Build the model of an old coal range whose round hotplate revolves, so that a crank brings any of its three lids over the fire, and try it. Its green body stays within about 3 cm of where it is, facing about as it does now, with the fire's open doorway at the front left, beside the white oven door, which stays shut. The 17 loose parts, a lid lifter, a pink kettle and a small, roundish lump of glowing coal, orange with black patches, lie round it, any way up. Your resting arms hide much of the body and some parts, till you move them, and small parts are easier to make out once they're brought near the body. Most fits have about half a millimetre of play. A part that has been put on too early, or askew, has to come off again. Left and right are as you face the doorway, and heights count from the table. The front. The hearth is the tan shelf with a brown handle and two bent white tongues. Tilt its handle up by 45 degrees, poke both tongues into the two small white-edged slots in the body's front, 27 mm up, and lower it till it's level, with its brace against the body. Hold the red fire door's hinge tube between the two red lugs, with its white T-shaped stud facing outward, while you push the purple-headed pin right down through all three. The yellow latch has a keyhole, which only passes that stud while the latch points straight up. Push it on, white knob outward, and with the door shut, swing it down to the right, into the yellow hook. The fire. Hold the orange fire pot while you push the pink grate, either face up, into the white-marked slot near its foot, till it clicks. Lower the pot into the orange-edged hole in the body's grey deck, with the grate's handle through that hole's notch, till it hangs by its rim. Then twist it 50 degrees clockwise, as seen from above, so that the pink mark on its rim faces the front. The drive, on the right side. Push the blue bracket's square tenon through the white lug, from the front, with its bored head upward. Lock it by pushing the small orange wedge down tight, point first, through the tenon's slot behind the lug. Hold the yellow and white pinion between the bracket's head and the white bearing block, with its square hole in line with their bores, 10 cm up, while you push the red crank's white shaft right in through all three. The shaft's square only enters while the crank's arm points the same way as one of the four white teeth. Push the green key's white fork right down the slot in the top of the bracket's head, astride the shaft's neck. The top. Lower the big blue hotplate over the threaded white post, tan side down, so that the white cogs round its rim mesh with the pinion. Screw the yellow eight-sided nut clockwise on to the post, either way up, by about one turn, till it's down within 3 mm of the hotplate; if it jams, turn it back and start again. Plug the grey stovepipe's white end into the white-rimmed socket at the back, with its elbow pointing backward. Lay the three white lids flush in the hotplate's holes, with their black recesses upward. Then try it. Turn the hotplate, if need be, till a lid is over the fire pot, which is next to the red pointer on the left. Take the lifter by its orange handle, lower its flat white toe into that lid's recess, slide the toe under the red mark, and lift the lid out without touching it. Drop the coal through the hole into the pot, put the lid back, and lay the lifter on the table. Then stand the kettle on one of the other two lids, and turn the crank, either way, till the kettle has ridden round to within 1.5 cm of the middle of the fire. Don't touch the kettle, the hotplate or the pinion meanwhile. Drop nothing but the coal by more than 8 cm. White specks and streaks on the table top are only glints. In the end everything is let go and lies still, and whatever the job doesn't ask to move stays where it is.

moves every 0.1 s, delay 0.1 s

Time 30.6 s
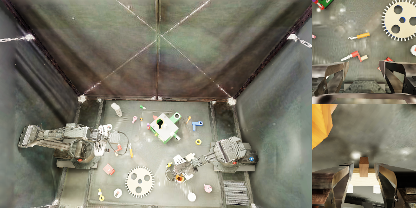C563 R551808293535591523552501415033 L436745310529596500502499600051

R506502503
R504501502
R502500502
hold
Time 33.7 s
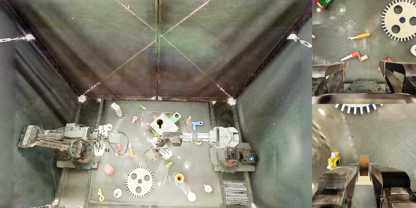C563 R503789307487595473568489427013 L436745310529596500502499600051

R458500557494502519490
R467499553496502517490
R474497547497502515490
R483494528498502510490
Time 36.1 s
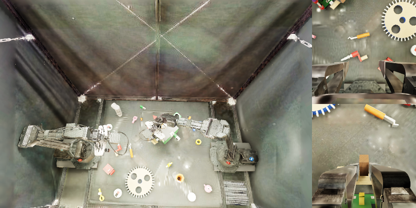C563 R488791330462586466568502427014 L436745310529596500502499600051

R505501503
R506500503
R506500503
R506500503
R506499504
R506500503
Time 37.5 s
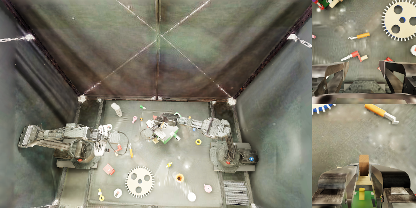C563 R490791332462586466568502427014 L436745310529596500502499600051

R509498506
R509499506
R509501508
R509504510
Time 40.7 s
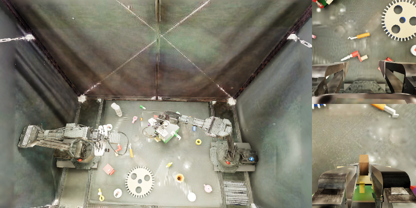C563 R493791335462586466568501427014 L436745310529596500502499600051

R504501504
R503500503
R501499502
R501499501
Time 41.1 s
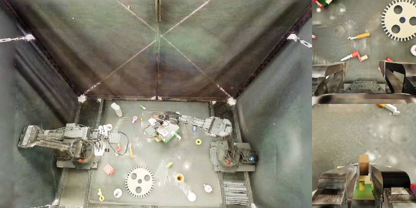C563 R494791335464587467568501427014 L436745310529596500502499600051

R501499501
R501499501
hold
hold
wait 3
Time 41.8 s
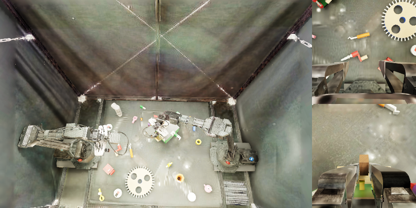C563 R494791336464587467568501427014 L436745310529596500502499600051

hold
hold
R501500500
R502499501
R501500502
R499501502
R501500502
R501499502
hold
R501499502
R501499502
R501499502
R501499502
R501499502
R501499502
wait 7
R498503499503500496490
R496507497507500492490
R493510494512500487490
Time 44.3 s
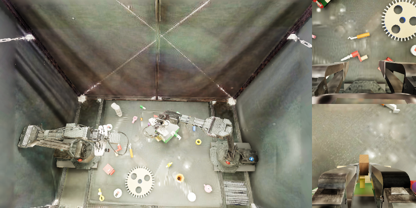C563 R494791336466589469568500427014 L436745310529596500502499600051

R491515492515499483490
R490517490516499482490
R490519491517499482490
R491520490517498482490
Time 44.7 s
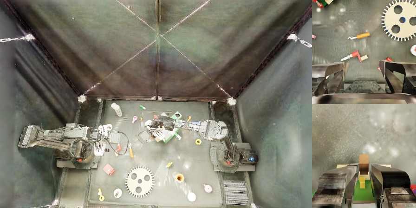C563 R493793335483598486567500426014 L436745310529596500502499600051

R492521491517498482490
R493522492517498482490
R493522492518498481490
R495519493516498483490
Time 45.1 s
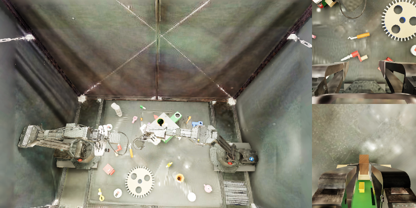C563 R491797334505600505567501426014 L436745310529596500502499600051

R496516493514498486490
R497513494508499492490
R498510494504499496490
R498508495502499498490
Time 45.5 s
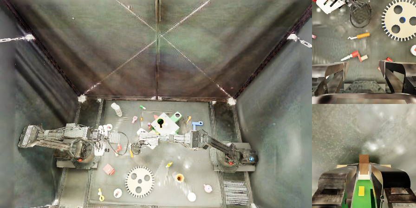C563 R491799333518597518568501427014 L436745310529596500502499600051

R498508495
R498508495
R498508494
R498508496
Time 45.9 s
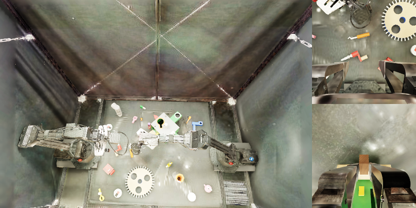C563 R491800333519596519568501427014 L436745310529596500502499600051

R498506496
R499505497
R499504497
R499504497
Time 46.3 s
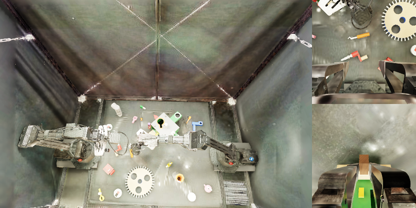C563 R491800333520596520568501427014 L436745310529596500502499600051

R499504497
R500503497
R500501498
R500501498
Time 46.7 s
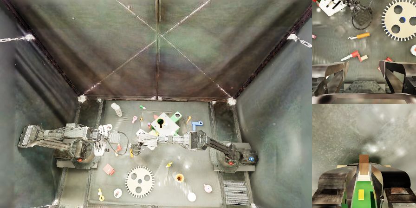C563 R490801333520596520568501427014 L436745310529596500502499600051

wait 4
R500499500
R500499500500500500514
R500499500500500500513
R500499501500500500510
R501498503
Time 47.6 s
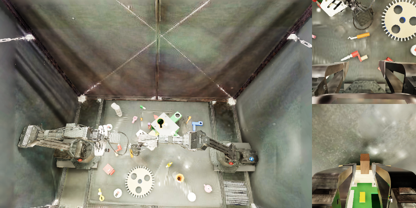C563 R490802332519596519568501427025 L436745310529596500502499600051

R501498504
R501498504
R501498504
R500498503
R500498502
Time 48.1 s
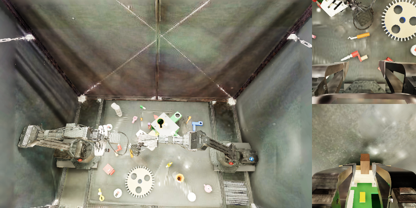C563 R490802332519596520568501427025 L436745310529596500502499600051

R500498501
R500498501
R500498501
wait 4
R498495500
R496490499
R495484497
R493481495
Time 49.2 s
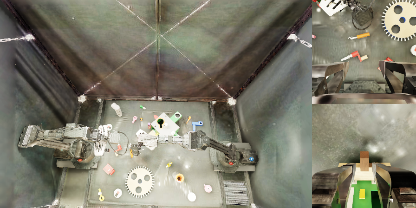C563 R490800332520596520568501427025 L436745310529596500502499600051

R494477493
R493473493
R495482493
R496492493
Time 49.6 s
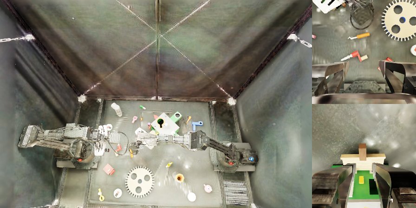C563 R489792332520596520567501426025 L436745310529596500502499600051

R497499495
R497501494
R497501495
R497501495
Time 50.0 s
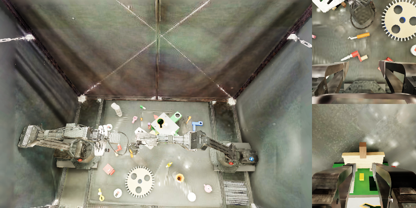C563 R489790332519596520567502426025 L436745310529596500502499600051

R498502495
R499503497
R499502499
hold
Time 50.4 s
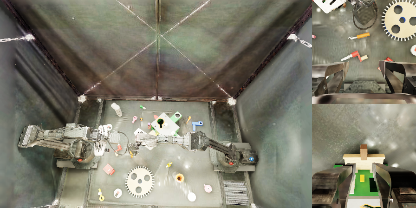C563 R488790331519596520568502427025 L436745310529596500502499600051

hold
hold
hold
R501489502497503507509 L497509495503509500475
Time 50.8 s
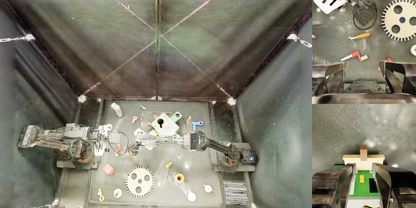C563 R488790330519596520568501427025 L436745310529596500502499600051

R502479504494506514509 L495517490506518500475
R503464514490514524505 L494526483509529501486
R505457525488520529500 L494532481511534502500
R507461535487526531500 L495536480511536504500
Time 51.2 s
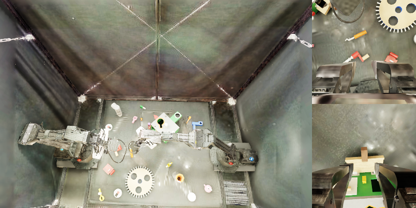C563 R488785331503599510562506422034 L434751307529596501526492596026

R509468539487529530500 L495539480512537505500
R510476540488531529500 L494539481512537505500
R510482540488532528500 L494537481512537505500
R508488538489530525500 L494535482512537505500
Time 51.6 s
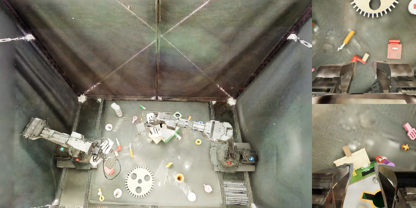C563 R490776344469595500529510405034 L433764300525597503567481572026

R507493535491528521500 L494534482512537505500
R505496522494518513500 L493535483512536505500
R503496509497509506500 L493534483512536505500
R503497501499503502500 L493533483512536506500
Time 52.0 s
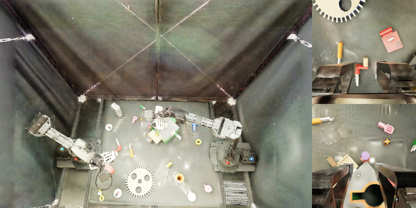C563 R492774354450587503501504400034 L431775293521598507592478531026

R503497501 L493533483512537507500
R502496501 L493533483512536507500
R502496501 L493533484512536507500
R502498501 L493533484512536507500
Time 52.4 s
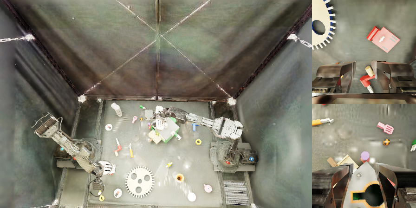C563 R492774354449586503500504400034 L429787287517598513598485484026

R502499501 L493533484512536507500
L494528484510532506500
L496523485508528505500
L498513492505517503500
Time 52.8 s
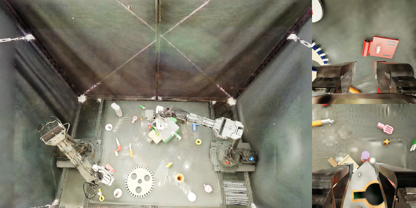C563 R492774354449586504499504400034 L428797280517597518583497444026

L498506497503507501500
hold
hold
hold
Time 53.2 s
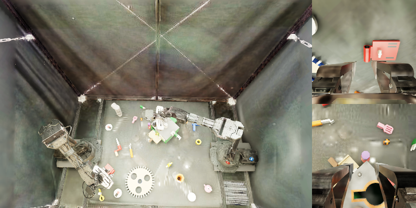C563 R492774354449586504499504400034 L428799279517596520576500435026

hold
R495508501 L498508503500500501500
R491515502499501500500 L498517507501500502500
R487524501 L499524509
R485529502 L501526510
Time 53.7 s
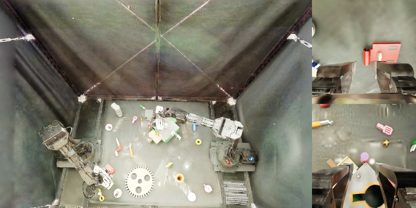C563 R491775355449586504498504400034 L427803279516597520576501434026

R487523500 L502519507500499500500
R489515498 L503512504
R492509497 L502506503
R493506498 L500504504
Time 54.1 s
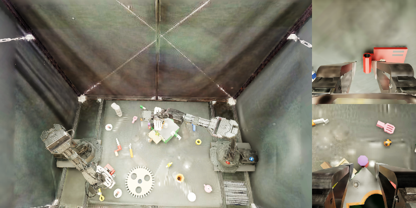C563 R489781355449586504497503400034 L428808280516597520575501434026

R494504498 L499502504
R494504498 L499502504
R495505498 L499502504
R495505498 L499502504
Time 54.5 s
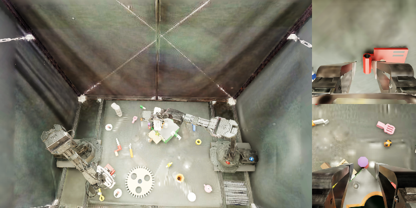C563 R488781355449586504497503400034 L429809280516597520575501434026

R496503498 L499502504
R498502498 L499501503
L499501503
L499501503
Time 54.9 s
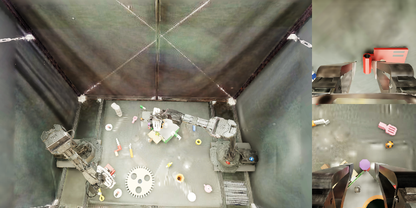C563 R487782355449586503498503400034 L429809280517597520576500434026

L499501503
L499501503
L499501503
L499501503
L499501503
L499501503
L499501503
R500500501500501500466 L499501503500499500475
R500500500500500500466 L499501503500499500475
R500500501500501500481 L499501501500500500488
R500500500500500500486 L499501501500500500488
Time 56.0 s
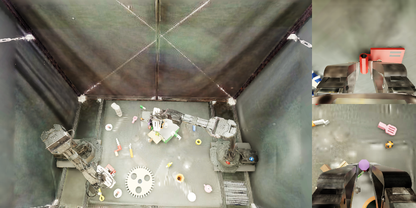C563 R487782355449586504498503400015 L429809280517597520576500435014

R500500500500500500486 L499502502500500500488
R500500500501500500486
L499501502
L499501501
L499501501
L499501501
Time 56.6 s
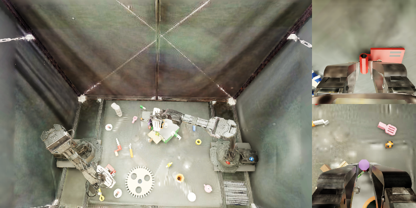C563 R487782355449586504497503400015 L429809280517597520576500435014

L499501502
L499501502
L499501502
L499501501
L499501502
L499501501
L499501501
L499501501
L499501501
R499496500 L500491500499500500490
R498491500500500501490 L502481498498500499490
R498490500 L501474500494496497490
R499487501 L501470501489492494490
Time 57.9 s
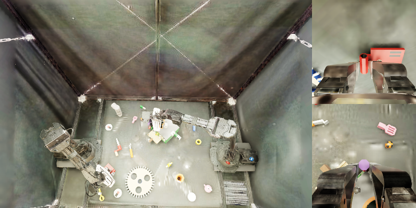C563 R487782355449586504497503400015 L428806281517597519577500436014

R499483501 L504471502481486490490
R499480501 L506474504475481488490
R498473500 L510476506473477486490
R499467501 L513477508472475485490
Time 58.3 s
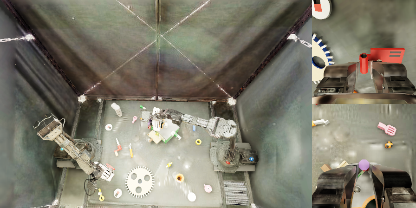C563 R487781355450587504498503400015 L430796282526596500585477453014

R499462500 L515480510474474485490
R500461500 L517482512474473486490
R500460500 L519484515475472487490
R500460500 L521484518476470487490
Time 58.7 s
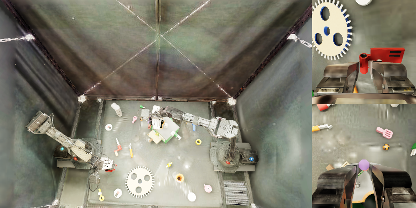C563 R487773355450587504498503400015 L435790287546587482588453494014

R500469500500495501490 L523486520477469487490
R500478501500490499490 L525487521477469488490
R500487503499479497490 L526491524478469490490
R501495504498470496490 L527495527479468491490
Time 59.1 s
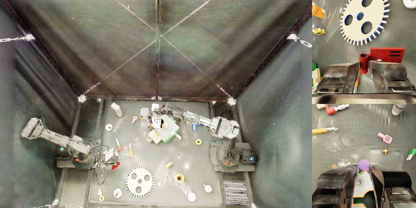C563 R486765354451587499509504400015 L443786294565573481574445540014

R502501505497464497490 L528497530479467492490
R502501504496462500490 L530496531479468491490
R503499501495466502490 L534493534479467489490
R504497499495470503490 L537492537480467488490
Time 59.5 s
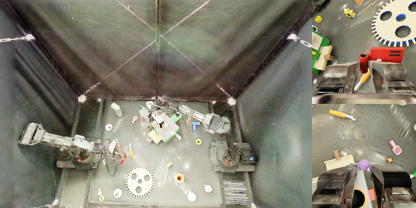C563 R486767354459588478552502414015 L452784305578562492544455578014

R503494499496482503490 L538494541481467487490
R502494500497493502490 L540495543483467486490
R501494500 L541497546485466485490
R501495500 L542499548487466484490
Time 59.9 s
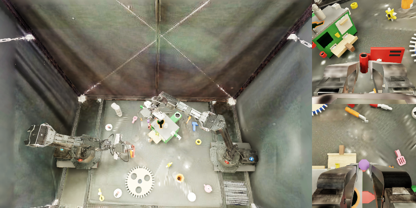C563 R487767354462587467568502426015 L464785319584552513502473596014

R501496500 L539503550490466483490
R502495501 L536506551494467482490
R502497501 L531510549498469482490
R501498501 L526513547500470483490
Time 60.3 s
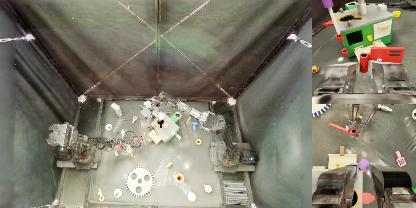C563 R487766354462586466568501427015 L476790336581541542459490591014

R500498501 L519512539502475485490
L514509532504479487490
L509503518504488492490
L507497507502496495490
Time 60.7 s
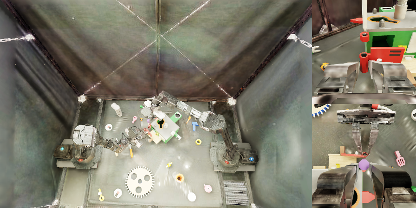C563 R487765354462586466568501427015 L480796350570529565433497574014

L506494500501500497490
L506493498
L506493499
L506492499
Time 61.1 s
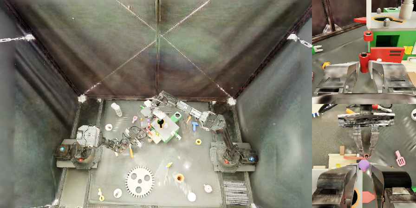C563 R487765354462586466568501427015 L481797351569527567431497572014

L505493498
L503494499
L502496499
L502496499
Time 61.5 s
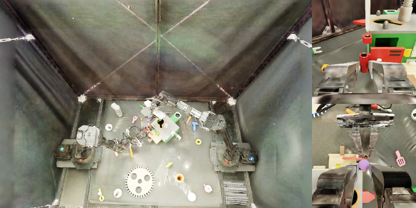C563 R487765354462586466568501427015 L482796351569526567431498572014

L501497499
L501498499
hold
hold
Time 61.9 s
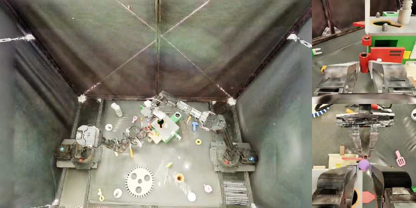C563 R487765354462586466568501427015 L482795351570526567431498572014

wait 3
L503499501500499500490
L504498501500498500490
L504499500
L502500499
hold
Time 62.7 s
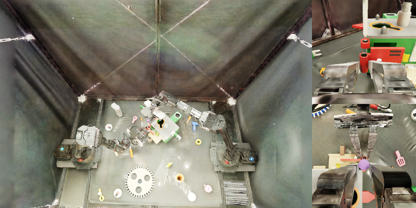C563 R487765354462586466568501427015 L483794352569525568430498571014

hold
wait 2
L502500500
L503500501
L503500501
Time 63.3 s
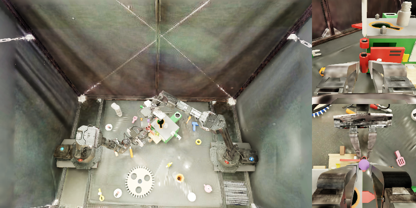C563 R487765354462586466568501427015 L484794351569525568430498571014

L503500501
L502501501
L501502502
L500502502
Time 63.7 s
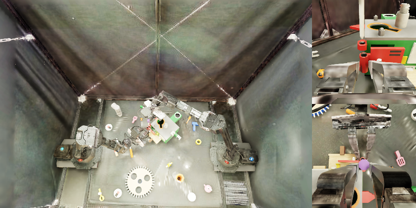C563 R487765354462586466568501427015 L485794351569525568430499571014

L500502503
L500502504
L500502504
L500502505
L500503505
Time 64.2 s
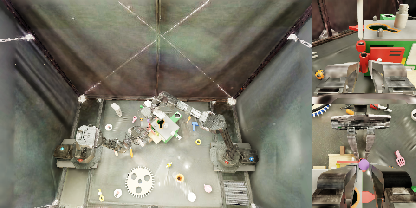C563 R487765354462586466568501427015 L486793351569525568430499572014

L499503505
L499504505
L500504505
L500505506
L501505507
L502506508
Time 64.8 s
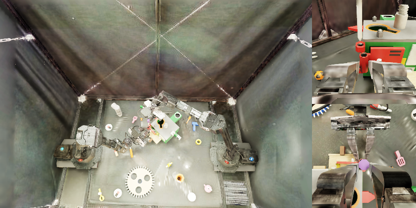C563 R487765354462586466568501427015 L486793352569525567431499572014

L501505508
L500503507
L498503505
L498504504
